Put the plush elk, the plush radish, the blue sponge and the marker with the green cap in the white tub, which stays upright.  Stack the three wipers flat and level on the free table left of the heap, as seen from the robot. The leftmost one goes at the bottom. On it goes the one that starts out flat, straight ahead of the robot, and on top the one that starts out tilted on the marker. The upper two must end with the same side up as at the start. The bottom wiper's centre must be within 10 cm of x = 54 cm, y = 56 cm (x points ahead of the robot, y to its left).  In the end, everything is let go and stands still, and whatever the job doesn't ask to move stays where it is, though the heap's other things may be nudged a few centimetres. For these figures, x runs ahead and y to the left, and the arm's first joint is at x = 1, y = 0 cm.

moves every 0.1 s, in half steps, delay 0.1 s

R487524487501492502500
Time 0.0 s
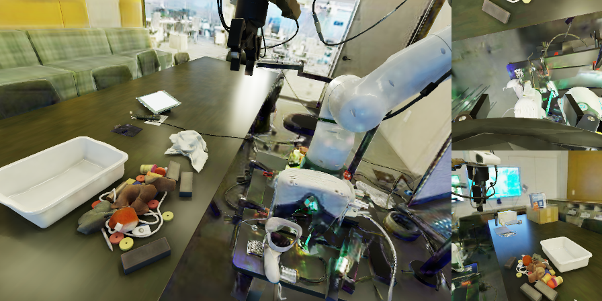C531 R516534393500596472547524585088e632468382

R474548475504484502500
R462570464505478503500
R455582457505476503492
R452586454505474503492
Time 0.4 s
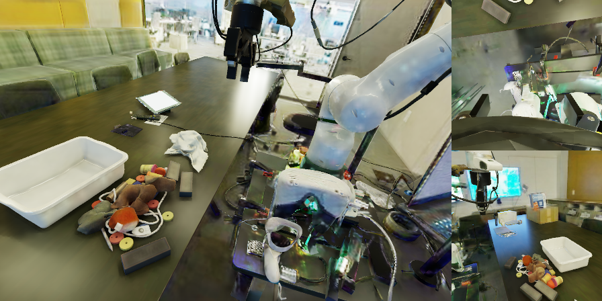C531 R513540390501597475542523588087e630467384

R452584454504474505494
R452582454504472505500
R452580454504472505500
R451580452504474505500
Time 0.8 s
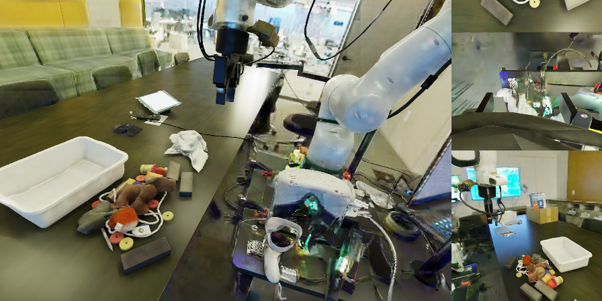C531 R507552384502598479530520593080e623463386

R451580452504474505500
R451580452503474503500
R451582452503472503500
R451582452501472504500
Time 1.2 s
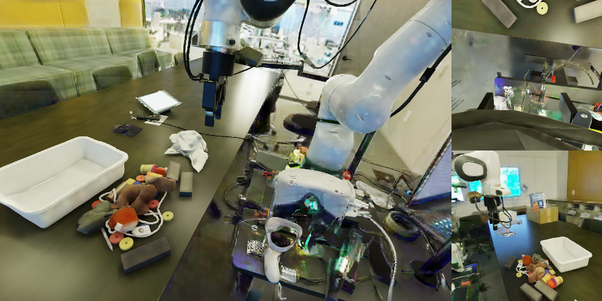C531 R501564378503598482517517597080e612459388

R449582451501472504500
R449582451503474503500
R447580451503474503500
R444580450504474505500
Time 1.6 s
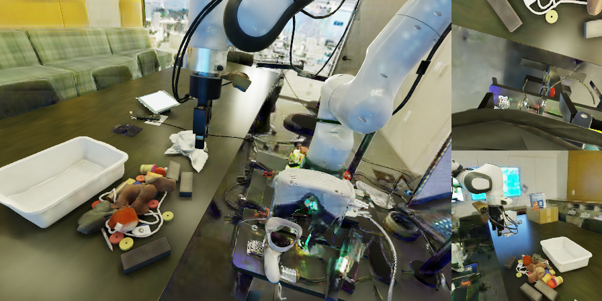C531 R495576372504599485504515599080e599457388

R441578453504472505500
R442580454505472503500
R442580457507470502500
R440582456507470502500
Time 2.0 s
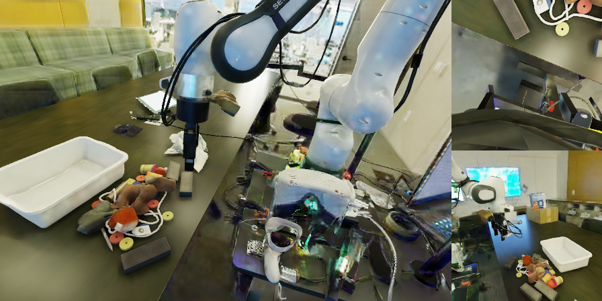C531 R489588365503599487492513599080e585457388

R438582455505470503500
R439584454505472503500
R439584454505472503500
R439584454507472505500
